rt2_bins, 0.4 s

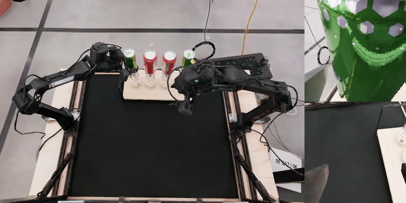R 45 -74 335, 8 70 -71, 99 -12 -1, 78. L 262 113 254, 39 -84 -38, -90 -43 1, 79. Camera -291 3 1048, 40 1 -92, 1 -100 0

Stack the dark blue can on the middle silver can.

0 128 128 128 128 128 128 0 116 153 133 130 129 129 0
